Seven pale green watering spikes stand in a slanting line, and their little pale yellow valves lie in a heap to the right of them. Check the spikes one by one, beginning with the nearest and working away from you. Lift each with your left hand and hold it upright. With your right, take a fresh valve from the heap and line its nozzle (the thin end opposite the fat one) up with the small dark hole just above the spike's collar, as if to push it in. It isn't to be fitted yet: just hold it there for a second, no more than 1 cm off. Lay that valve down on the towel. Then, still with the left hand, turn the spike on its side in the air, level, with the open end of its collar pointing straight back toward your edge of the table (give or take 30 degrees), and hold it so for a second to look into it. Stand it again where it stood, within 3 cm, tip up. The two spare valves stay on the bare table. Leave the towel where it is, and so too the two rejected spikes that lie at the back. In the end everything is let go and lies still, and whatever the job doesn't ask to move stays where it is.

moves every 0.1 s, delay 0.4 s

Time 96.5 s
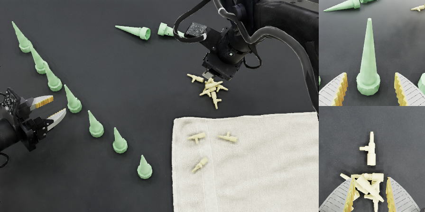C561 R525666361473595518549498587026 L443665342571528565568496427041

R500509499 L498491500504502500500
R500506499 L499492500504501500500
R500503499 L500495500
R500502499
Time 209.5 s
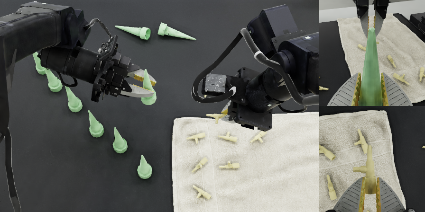C561 R530652324464593511517494598009 L495639334593525474474499404017

R532515473498497504492
R526521475499497505492
R520527477500496505492
R509532483500496504492
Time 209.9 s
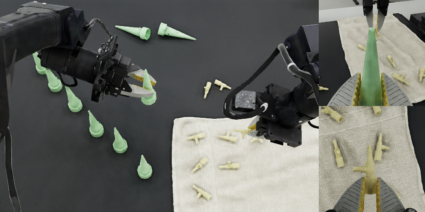C561 R543657318465593508518498598009 L495639334593525474474499404017

R501535488500497504492
R496529488499498504492
R496521487498499503492
R496511490498500503492
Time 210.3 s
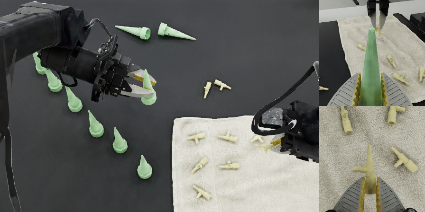C561 R554663313464593507518500598009 L495639334593525474474499404017

R497507491498501503492
R497505491498501503492
R497505491499501503492
R497505491499501503492
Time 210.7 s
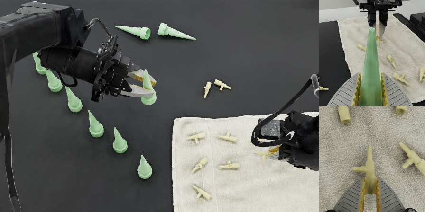C561 R554671312463593507515499599009 L495639334593525474474499404017

R497505491499501503492
R497503493499501502520 L500500500490497503490
R498500497500500502520 L500500500480494506490
R499495499500500501514 L500500500468491510490
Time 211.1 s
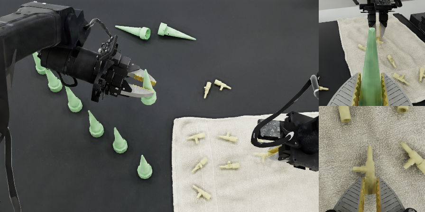C561 R554672312463593506515499599009 L495639334593525474474499404017

R500491500 L500501499459489513490
R500483501 L500503498460490513490
R501477504 L500504498465491511490
R502475510504500499500 L500504499472493509490
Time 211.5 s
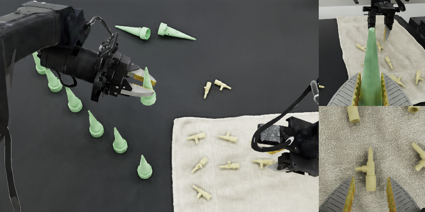C561 R553673310461592505515501599027 L495638334593525475477489403017

R502476513505500499500 L500504498477494507490
R502480511504500499500 L500504499481495506490
R502483510504500499500 L500504498486497504490
R502484510504500499500 L500504498484496505490
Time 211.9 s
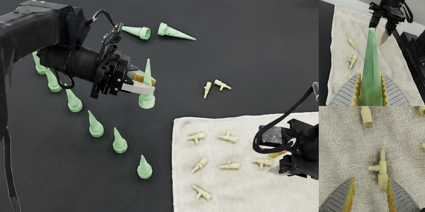C561 R553670307460592502515505599027 L495638334593525475488455412017

R502483509504500499500 L500504499481495506490
R502482509504500499500 L500504498477494507490
R502482510504500499500 L500504498475494508490
R502485510504500499500 L500504497468492510490
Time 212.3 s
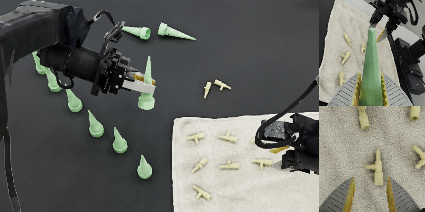C561 R553666308460592502515504599027 L495638334593525475495440420017

R502488509504500499500 L500504498462490512490
R502489508504500499500 L500503498456489514490
R502490508504500499500 L500503497452488515490
R502490508503500499500 L500504498455488514490
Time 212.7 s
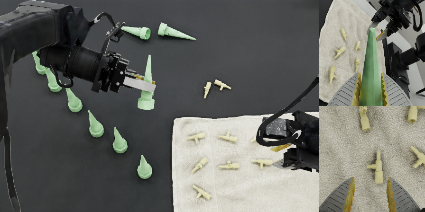C561 R553664308460592502515504599027 L495638334593525475503425434017

R502490508503500499500 L500504498457489513490
R502492507503500499500 L500503497469492510490
R501496504 L500504497481495506490
R501498501 L500504497489498503490
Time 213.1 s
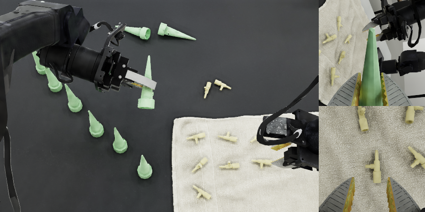C561 R553663309460592503515503599027 L495638335593525475517406470017

L500505496494499502490
L500505497496500501490
L500505497497500501490
L500505498
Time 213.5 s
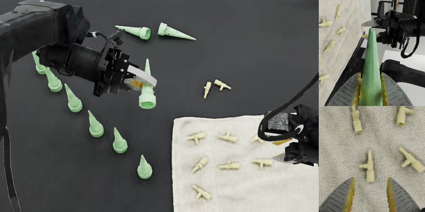C561 R553661310460592506515501599027 L495637335593525475526403498017

L500505497
L500505498
L500504499
L500503499
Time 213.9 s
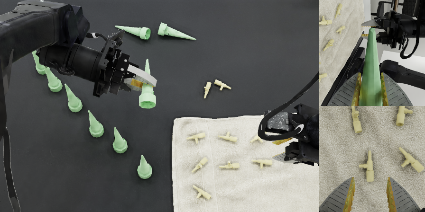C561 R553661310460592506515501599027 L495637335593525475526404501017

L500503500
L500502500
L500502500
hold
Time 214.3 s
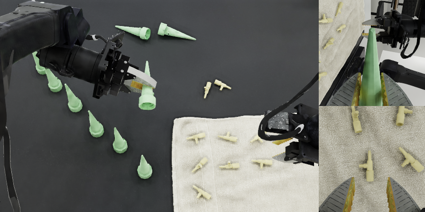C561 R553661310461592506515500599027 L495638334593525474527404502017

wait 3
L496501504502499500490
L492501507505498501490
L481500515511496503490
L472498522516495504490
L463494529521493505490
L461489532525493506490
L461485533527493506490
L461483533528493506490
L460483534528493506490
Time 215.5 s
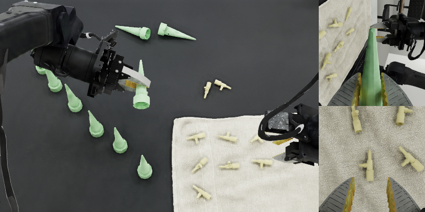C561 R553661310461592506515500599027 L491641337593530478530405497017

L460483533528493507490
L460483533528493507490
L460482533527493507490
L459483531526493507490
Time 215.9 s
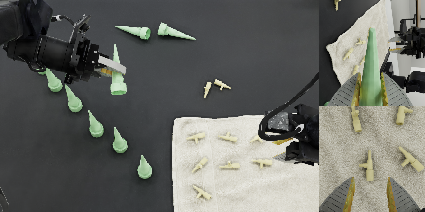C561 R553661310461592506515500599027 L479641346592540493537410479017

L459484531526493507490
L459483531526493508490
L459484529526492508490
L458485528525492507490
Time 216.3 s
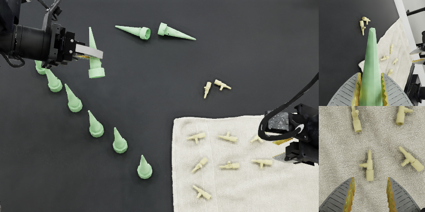C561 R553661310461592506515500599027 L467639355588546510546420461017

L458486526523492507490
L458488526522492507490
L459488526523492507490
L459490525522492507490
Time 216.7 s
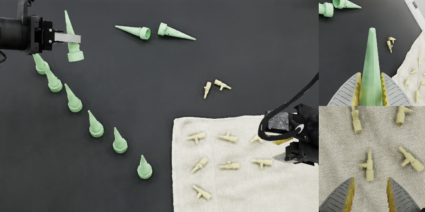C561 R553661310461592506515500599027 L455638366583547529555437445017

L458492524521492507490
L458494525520492506490
L458498525519492506490
L458504525517492505490
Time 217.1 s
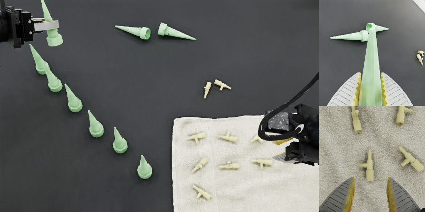C561 R553661310461592506515500599027 L444637374577544545563454437017

L458510524515492505490
L459516523513492504490
L460520522511493503490
L466530518506494501490
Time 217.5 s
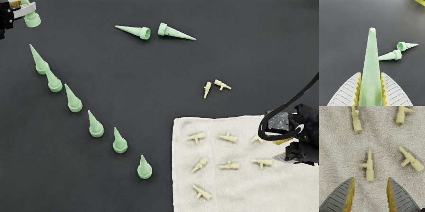C561 R553661310461592506515500599027 L431632384569534564571482432017

L471535515502496500490
L479536511501497499490
L484533508
L488534505
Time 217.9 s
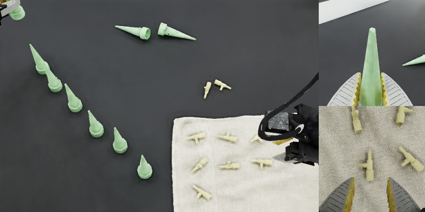C561 R553661310461592506515500599027 L420637392563526573576498435017

L489539502
L489541500
L490541499498498499490
L490533499
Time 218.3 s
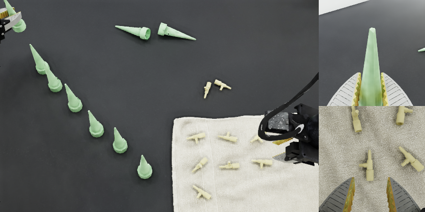C561 R553661310461592506515500599027 L416650394562525575577500436017

L490525499
L490514500
L489508501
L489503501
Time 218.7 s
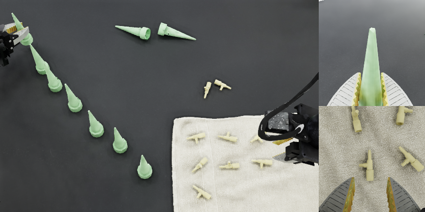C561 R553661310461592506515500599027 L416663395562526574577499436017

L489502501
L489501501
L489501501
L489501501
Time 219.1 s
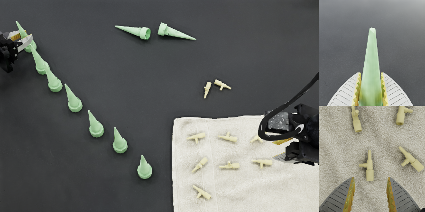C561 R553661310461592506515500599027 L416668394562526574577498436017

L491501501
L494500502500499499526
L497499502500500499526
L498498500500500500520
L498496498
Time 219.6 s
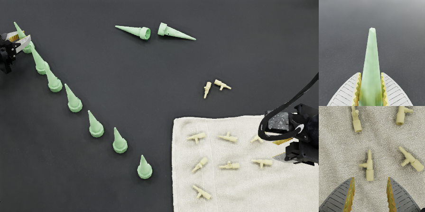C561 R553661310461592506515500599027 L415669394561526575578499437017

L492492491
L487488484
L480476475
L478460470502502500500
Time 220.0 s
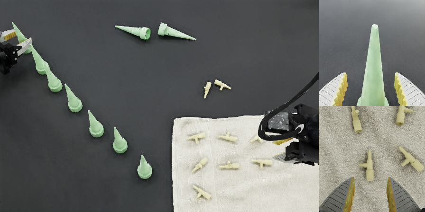C561 R553661310461592506515500599027 L413669394560526575578499438041

L479439473506503502500
L482429476508503503500
L493446483508504504500
L501466490507504503500
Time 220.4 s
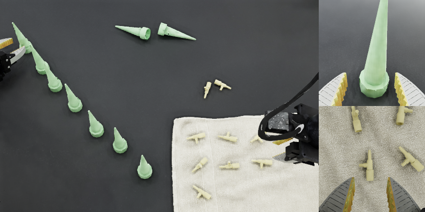C561 R553661310461592506515500599027 L409672390560528575579493440042

L507484493504504502500
L507491493502503501500
L507491494
L506490494
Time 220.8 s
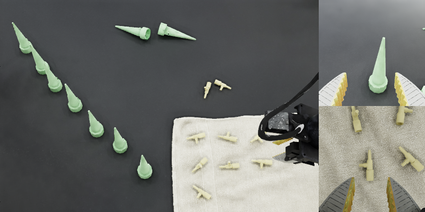C561 R553661310461592506515500599027 L401655383559526576580496440042

L505489496
L503489499
L502492500
L502498500
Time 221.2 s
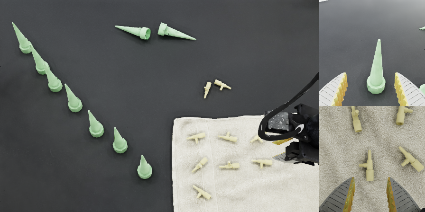C561 R553661310461592506515500599027 L401655382560526576579497438042

hold
hold
hold
hold
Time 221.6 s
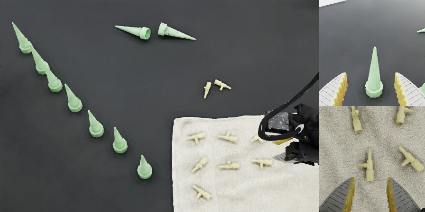C561 R553661310461592506515500599027 L402652381561525575578499437042

hold
hold
hold
hold
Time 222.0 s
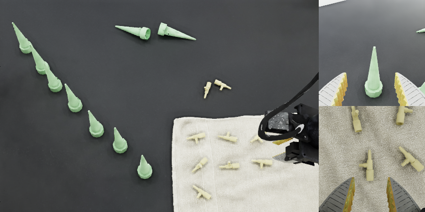C561 R553661310461592506515500599027 L402652381561525575578499437042

hold
hold
hold
hold
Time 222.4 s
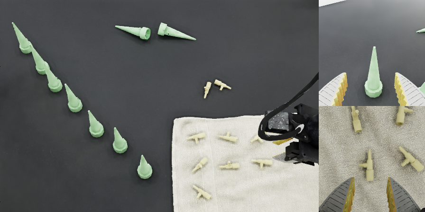C561 R553661310461592506515500599027 L402652381561525575578499437042

hold
hold
hold
hold
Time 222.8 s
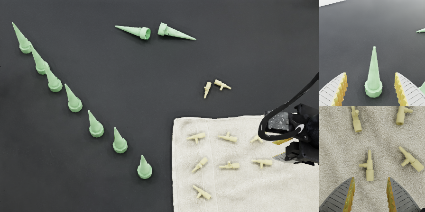C561 R553661310461592506515500599027 L402652381561525575578499437042

done
